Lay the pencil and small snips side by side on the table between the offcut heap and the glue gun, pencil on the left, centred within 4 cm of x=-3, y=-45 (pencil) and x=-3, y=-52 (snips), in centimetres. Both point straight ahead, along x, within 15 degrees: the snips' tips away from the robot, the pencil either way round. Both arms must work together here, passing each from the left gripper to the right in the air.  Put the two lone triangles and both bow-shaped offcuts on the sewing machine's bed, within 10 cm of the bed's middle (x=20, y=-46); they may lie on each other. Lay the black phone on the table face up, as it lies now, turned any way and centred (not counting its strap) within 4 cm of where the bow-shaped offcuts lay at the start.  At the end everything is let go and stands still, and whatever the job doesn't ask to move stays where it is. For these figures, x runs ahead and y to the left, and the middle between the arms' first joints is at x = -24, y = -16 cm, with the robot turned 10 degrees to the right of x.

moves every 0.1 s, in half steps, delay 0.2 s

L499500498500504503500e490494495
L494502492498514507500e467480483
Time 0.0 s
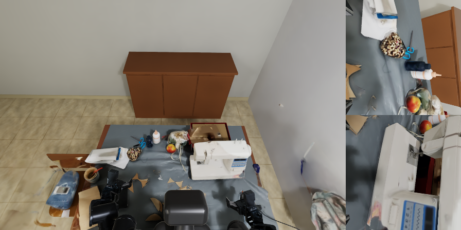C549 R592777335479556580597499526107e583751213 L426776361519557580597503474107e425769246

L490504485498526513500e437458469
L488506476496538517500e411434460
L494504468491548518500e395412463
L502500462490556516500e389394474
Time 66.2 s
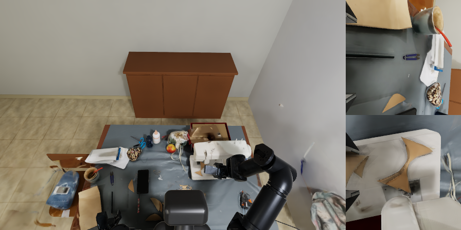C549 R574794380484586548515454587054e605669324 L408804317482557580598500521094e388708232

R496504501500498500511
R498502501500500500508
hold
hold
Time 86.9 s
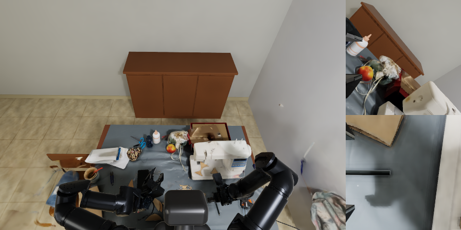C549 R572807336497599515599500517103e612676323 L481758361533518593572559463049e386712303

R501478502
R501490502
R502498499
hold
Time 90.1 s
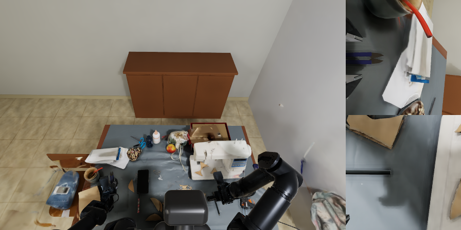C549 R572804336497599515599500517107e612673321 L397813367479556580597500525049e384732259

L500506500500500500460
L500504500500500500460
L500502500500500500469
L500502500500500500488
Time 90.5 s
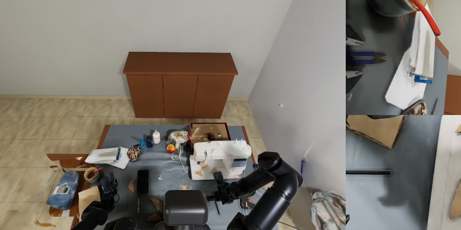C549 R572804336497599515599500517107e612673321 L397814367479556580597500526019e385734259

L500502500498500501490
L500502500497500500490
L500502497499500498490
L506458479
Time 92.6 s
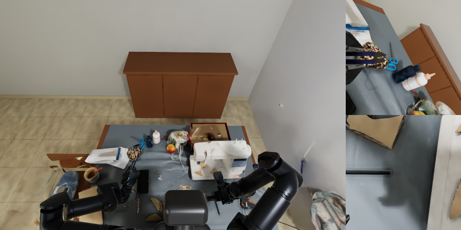C549 R572804336497599515599500517107e612673321 L448776377508535593582551474019e382710291

L664432458526536499490e541522576
L599458468514522498490e528518545
L542482485506510498490e511508517
L510496497
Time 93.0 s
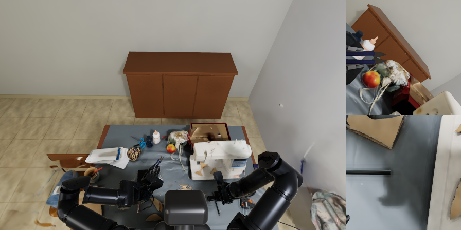C549 R572804336497599515599500517107e612673321 L481763370532519593572559463019e388712307

hold
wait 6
R485496510503504503500e497502503
R445482537511510509500e492504509
R394462564520516517500e483508517
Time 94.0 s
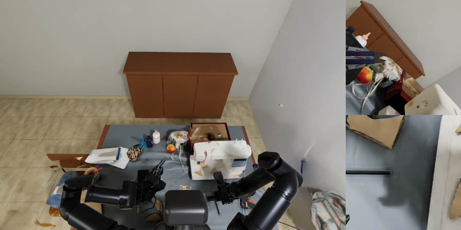C549 R572803336497599515599501515107e612673322 L482762370533518593572559463019e389713309

R362442576524522525500e475510524
R351428572522526529500e472510526
R359420560519528526500e472512526
R379422543515526524500e475512524
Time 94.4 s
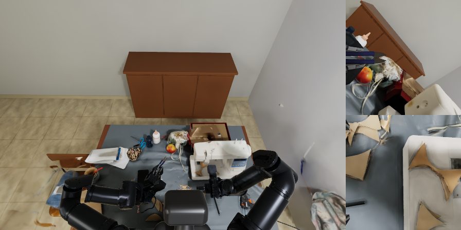C549 R545791353486593534599517496107e608674325 L482762370533518593572559463019e389713309

R407436524508520519500e479510518
R445460510505512512500e486506512
R474484501502504506500e492504506
R493500495
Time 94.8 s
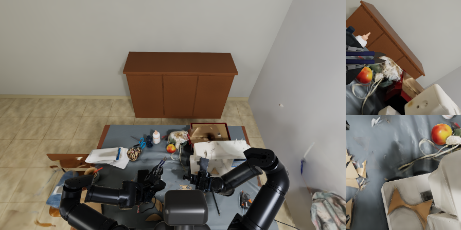C549 R530779358480589542595528484107e605676328 L482762370533518593572559463019e389713309

R497502497
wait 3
R489498512504500499500e491506508
R462490545514502498500e472526526
R420476579527508501500e447554548
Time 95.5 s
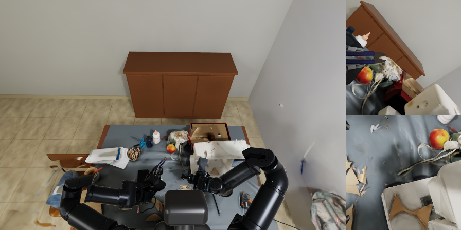C549 R529779358481588543595528485107e602678330 L482762370533518593572559463019e389713309

R377464590532514512500e423584561
R348456572526522525500e410608558
R347452546517532535500e406620546
R362456520504534541500e411618528
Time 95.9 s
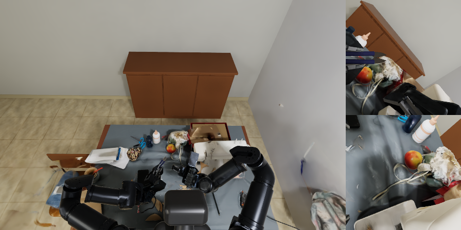C549 R509770376482575563591538481107e591690338 L482762370533518593572559463019e389713309

R398472503494530539500e428600514
R441486498492522528500e454566505
R475500495493510511500e479530500
R493502498
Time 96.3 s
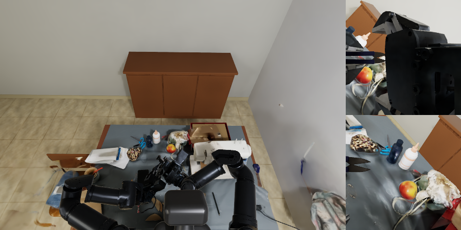C549 R488763379478570568573559464107e577707343 L482762370533518593572559463019e389713309

hold
hold
hold
R500498506502500499460
R497496508502500499460
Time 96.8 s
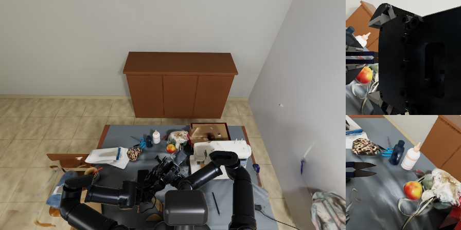C549 R487763378478570567572559462107e575710343 L482762370533518593572559463019e389713309

R497496505500500500460
R500496503501500502460
R501498502501500502460
R501500502500500500460
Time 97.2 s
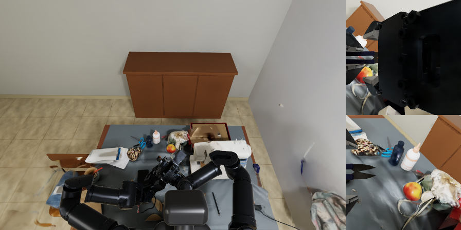C549 R487763379478570568572559463056e575710343 L482762370533518593572559463019e389713309

R503502500500500500469
R503502500500500500482
R501500502500500500487
R501500502500500500487
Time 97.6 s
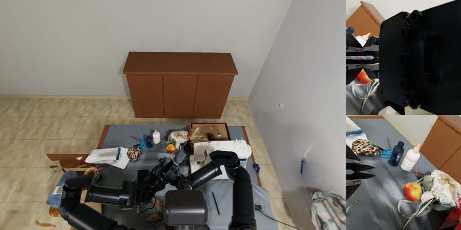C549 R487763379477570568572559463024e575710343 L482762370533517593572559463019e389713309

R501500502500500500487 L500500500498500501516
L500500500498500501516
L500500500500500500513
hold
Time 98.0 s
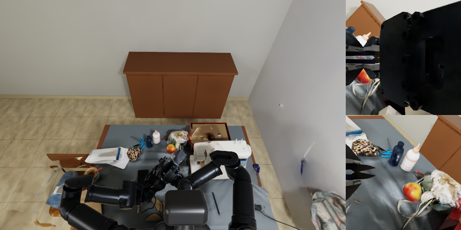C549 R487763379477570568572559463024e576710343 L482762370533518593572559463030e389712309

hold
hold
hold
L497494487500500500517
L495488475500500500517
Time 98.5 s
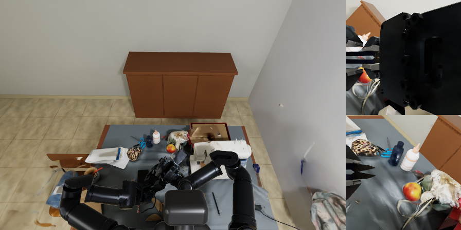C549 R487763379477570568572559463024e576710343 L482762370533518593572559463033e389712308

L495488473500500500512
L496490477
L497492481
L497492484
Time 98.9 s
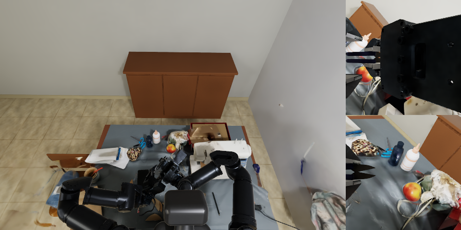C549 R487763379477570568572559463024e576710343 L481760365533518593572559463050e388712306

L498492488
L497494490
L497494490
L497494490
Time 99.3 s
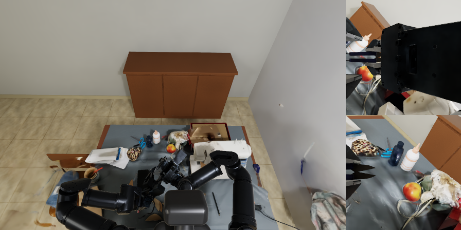C549 R487763379477570568572559463024e576710343 L481759362533518593572559463050e387712304

L498494491
L499498496
hold
hold
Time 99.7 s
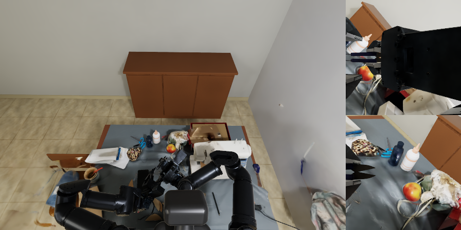C549 R487763379477570568572559463024e576709343 L481758361533518593572559463050e386712303

hold
R510504502503498495490e506490500
R539518506506488482490e528466499
R585534507507476468490e563436491
R632546503503470461490e592410479
R666554488493472461490e608396460
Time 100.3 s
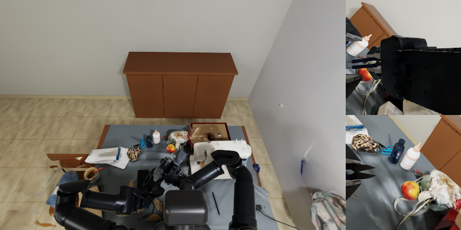C549 R494767379478571567581551472024e582703341 L481758361533518593572559463050e386712303

R680552462481478466490e612394444
R670544434473484478490e608406429
R639530416469490492490e595424424
R599518418473496502490e576446432
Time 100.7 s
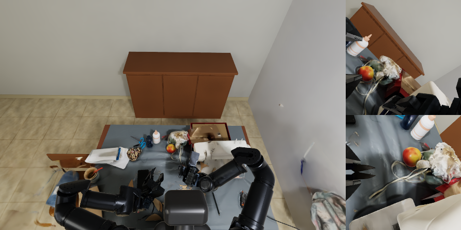C549 R525779371483583553594530484024e601687333 L481759361533518593572559463050e386712303

R557504446484500503490e546468453
R524498479493500501490e519486479
R506498495
hold
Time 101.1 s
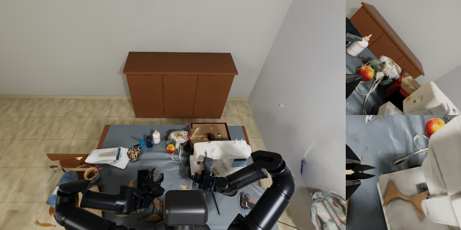C549 R538782359481589541594528482024e612678324 L481759361533518593572559463050e386712303

hold
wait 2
R508506501502500499490e502500499
R530522501500492494490e508500494
R562546492497484490490e515496484
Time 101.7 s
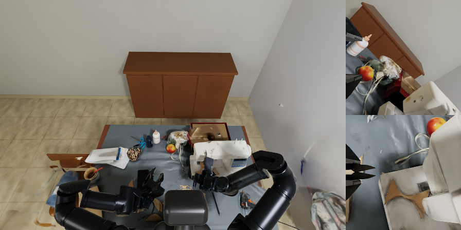C549 R539782359481589541594528483024e613678323 L480759361533518593572559463050e386712303

R599566487493480482490e523494478
R632580469488476476490e526494472
R654584450484474475490e529494470
R669578433478478474490e528494468
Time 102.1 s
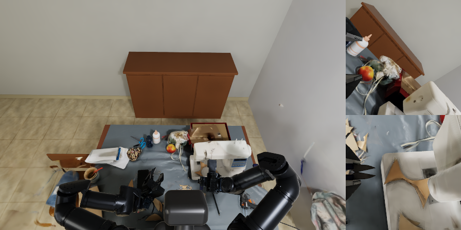C549 R559796354485593532599516501024e617677319 L480759361533518593572559463050e386712303

R662566422475482474490e525496471
R635546430479486478490e519496476
R588526452487494488490e513498484
R538510480495498494490e505498493
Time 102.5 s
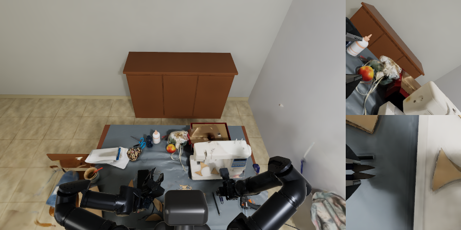C549 R585808340495598517599503513024e621677315 L480759361533518593572559463050e386712303

R510502497
hold
hold
hold
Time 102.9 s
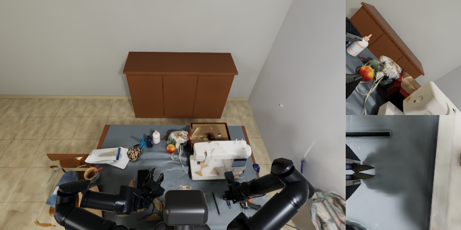C549 R590809338498599515599500513024e622677313 L480759361533518593572559463050e386712303

R498512501
R498524501
R500532497
R502532496
R500530494
R499518496500500500514
